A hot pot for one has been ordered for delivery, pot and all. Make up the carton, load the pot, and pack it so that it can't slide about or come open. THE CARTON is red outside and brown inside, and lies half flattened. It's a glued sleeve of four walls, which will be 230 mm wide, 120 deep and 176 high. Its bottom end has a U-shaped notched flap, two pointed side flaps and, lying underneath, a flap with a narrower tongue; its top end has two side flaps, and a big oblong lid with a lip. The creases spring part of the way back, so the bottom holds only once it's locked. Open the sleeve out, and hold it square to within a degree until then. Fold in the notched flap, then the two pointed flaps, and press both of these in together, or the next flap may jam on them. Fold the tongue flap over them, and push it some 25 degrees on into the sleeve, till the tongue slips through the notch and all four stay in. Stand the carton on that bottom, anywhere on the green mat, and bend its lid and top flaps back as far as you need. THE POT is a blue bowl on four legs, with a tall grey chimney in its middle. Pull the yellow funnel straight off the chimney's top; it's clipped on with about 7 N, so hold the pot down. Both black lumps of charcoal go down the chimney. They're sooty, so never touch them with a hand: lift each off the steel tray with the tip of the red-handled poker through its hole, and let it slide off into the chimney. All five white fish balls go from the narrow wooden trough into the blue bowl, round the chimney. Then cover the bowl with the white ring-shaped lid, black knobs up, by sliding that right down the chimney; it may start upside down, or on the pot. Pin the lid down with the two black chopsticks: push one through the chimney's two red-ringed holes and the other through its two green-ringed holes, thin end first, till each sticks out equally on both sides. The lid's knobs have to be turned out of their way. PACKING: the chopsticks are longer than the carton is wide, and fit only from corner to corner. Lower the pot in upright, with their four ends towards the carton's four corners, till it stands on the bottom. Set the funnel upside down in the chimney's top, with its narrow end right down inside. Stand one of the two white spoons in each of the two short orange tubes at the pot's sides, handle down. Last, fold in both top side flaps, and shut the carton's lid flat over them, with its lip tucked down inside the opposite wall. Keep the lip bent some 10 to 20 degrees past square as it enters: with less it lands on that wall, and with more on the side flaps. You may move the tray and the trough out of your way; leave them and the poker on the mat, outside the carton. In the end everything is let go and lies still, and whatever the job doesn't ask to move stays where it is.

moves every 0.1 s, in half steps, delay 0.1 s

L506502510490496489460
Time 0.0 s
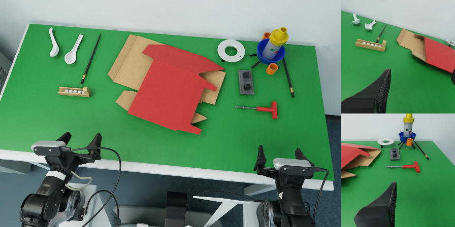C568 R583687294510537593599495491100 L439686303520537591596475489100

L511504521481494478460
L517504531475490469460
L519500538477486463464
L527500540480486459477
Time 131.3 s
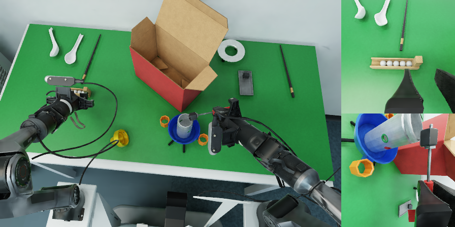C568 R535678319459558571493421561014 L425702344503572569600503492043

R491494496504496501490 L507492506
R491494496503496503490 L507492506
R491494496503494503490 L507492506
R493494496504494501490 L507492506
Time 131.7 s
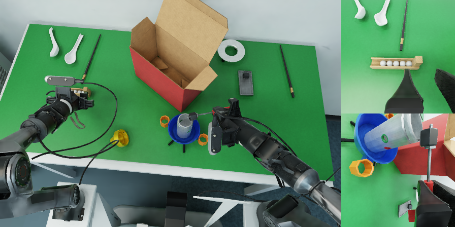C568 R535678319459558571493421561014 L425701344504572569600503492043

R493494496504494501490 L505492505
R493494496506496502490 L503494503
R493494496503496503490 L501496502
R493494496503496503490 L501496502
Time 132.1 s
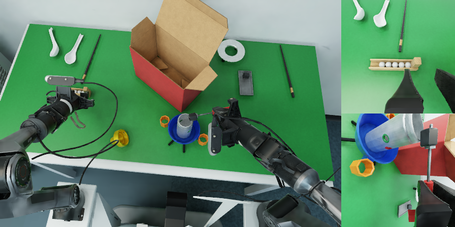C568 R535678319459558571492421560014 L425701345504572570600502491043

R491494496503496503490 L501496502
R487484503512488493490 L501496502
R483476508521480485490 L501496502
R480468513527474476490 L501496502
R477462515532470473490 L501496502
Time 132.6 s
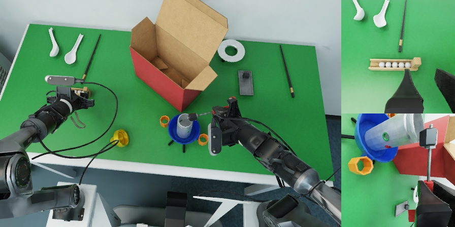C568 R535677320459557571486419557014 L425701345505571570600502491043

R474462514532470471490 L501496502
R472466513530468471490 L501496502
R470468511529468470490 L501496502
R471470509529468468490 L501496502
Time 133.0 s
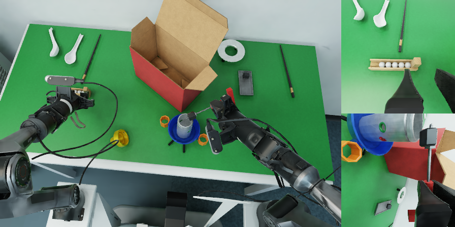C568 R533672322458553574466415541014 L425701345505571570600502491043

R471470507529470468490 L501496502
R474472505529470468490 L501496502
R474474505529470468490 L501496502
R472476505527470468490
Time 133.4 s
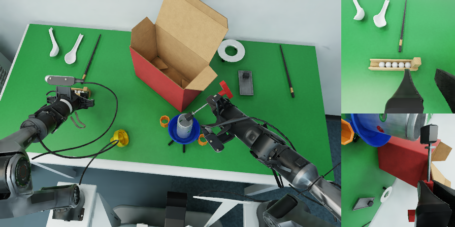C568 R530668324456550574447418523014 L425701345505571570600502491043

R470476502527470470490
R469478500527470470490
R469478498527470470490 L501496502
R468480498527470470490
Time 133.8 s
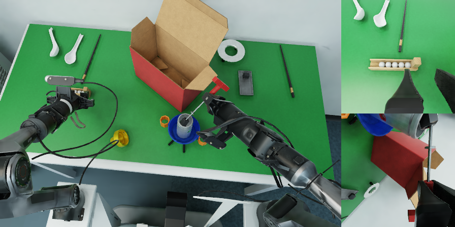C568 R528666325454548574434425507014 L425701345505571570600502492043

R476484498520478478490
R482490497514486487490
R488494497508492494490
R488496497505494497490
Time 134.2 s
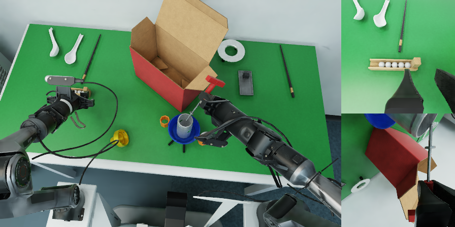C568 R525664325452547574425434492014 L425701345505571570600502492043

R488470497504494499490
R488446497502494501490
R488452497502494499490
R489468493501494502490
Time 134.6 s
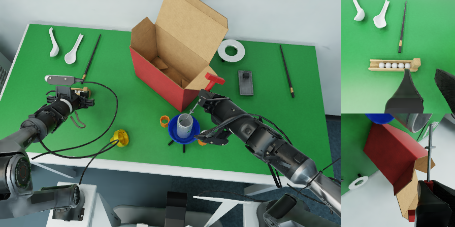C568 R524660325452547574424436491014 L426701345505571570600502492043

R495482495
R497486497506496502490
R498486499506498502490
R498486501505498503490
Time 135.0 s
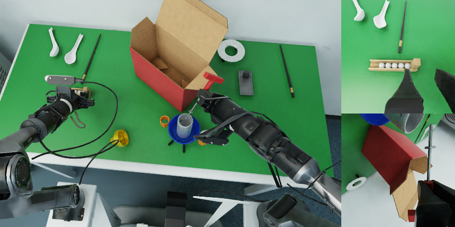C568 R524659324451548572424436490014 L426701345505571570600502492043

R498486501505498503490
R498486501506498502490
R496486499506498502490
R498486501505500503490
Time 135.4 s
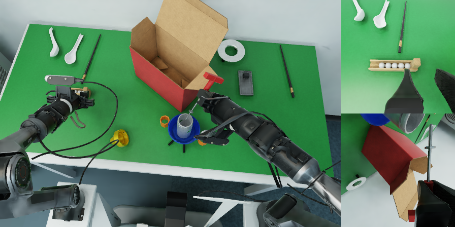C568 R524659324450548572424436490014 L426701345505571570600502492043

R496486501505500503490
R496486499506498502490
R494486498506496502490
R494486498506496502490
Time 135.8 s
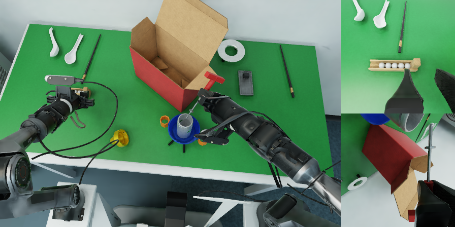C568 R524659325451548573424436492014 L426701345505571570600502492043

R494486498506496502490
R496486499505498503490
R496486499505498503490
R496486499505498503490
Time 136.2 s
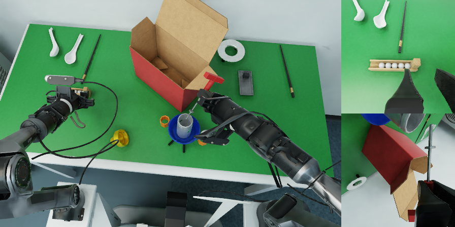C568 R524659324451548572423436490014 L426701345505571570600502492043

R496486499505498503490
R496484499505498503490
R496484501505498503490
R496486501506498502490
R496486501506498502490
R496486501505498503490
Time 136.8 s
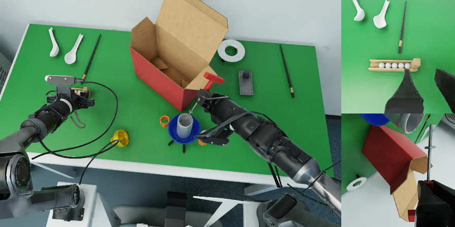C568 R524659324451548572424436491014 L426701345505571570600502492043

R496486499505498503490
R525490509497512503490
R553496518489524503490
R576502526480534505490
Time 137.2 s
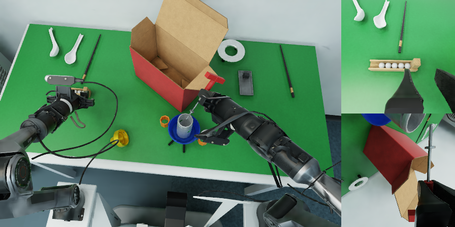C568 R526660325453550573424436495014 L426701345505571570600502492043

R581506530479536503490
R555500519486524505490
R552504522486524505490
R558512530482526504490
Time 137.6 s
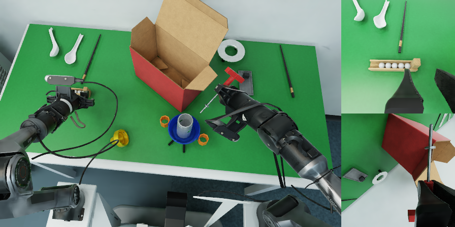C568 R537661329466558574425436515014 L426701345505571570600502492043

R545510526487522503490
R548516531484522504490
R554520539480526505490
R545514533484522504490
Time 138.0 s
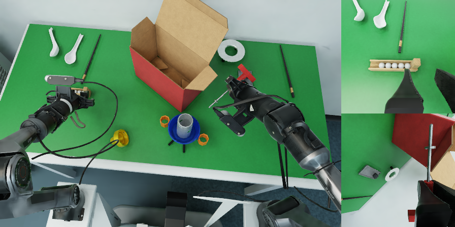C568 R547664333476566572430437534014 L426701345505571570600502492043

R547518535484522504490
R553520541482524506490
R546518537484522504490
R548520538484522506490
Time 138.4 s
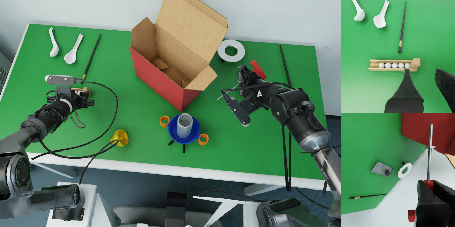C568 R556667339484573566438440551014 L426701345505571570600502492043

R553522541481524508490
R548518538484522506490
R549520540484522506490
R555524543481524508490
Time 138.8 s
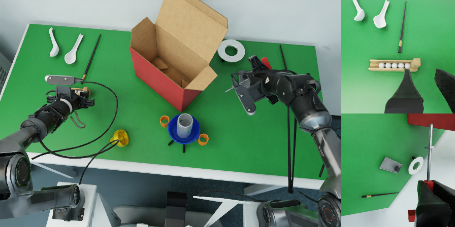C568 R564671345490580560447445564014 L426701345505571570600502492043

R550522538483524508490
R554524539483524508490
R557526542481526508490
R552522539483524508490
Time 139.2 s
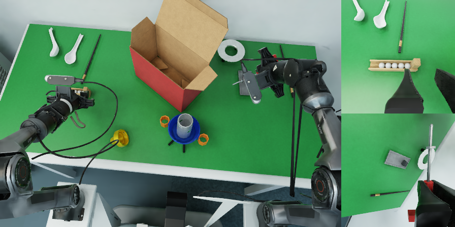C568 R573675351494585552458451576014 L426701345505571570600502492043

R554524539483524508490
R557526542483526510490
R552524537485524509490
R556526538483526510490
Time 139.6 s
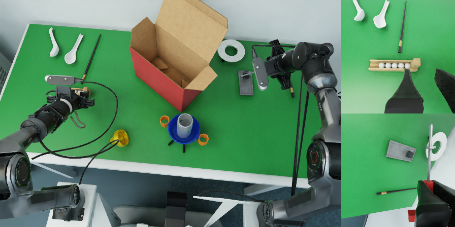C568 R582680358496590543472458586014 L426701345505571570600502492043

R554526537483524510490
R552524537483524508490
R534516521490516506490
R526512517493514504490
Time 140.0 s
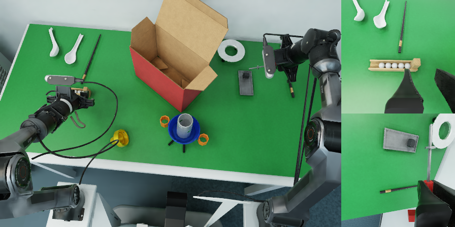C568 R590684363497594535484465592014 L426701345505571570600502492043

R526510517493512502490
R528510518493512504490
R525510515493512502490
R522510512495510503490
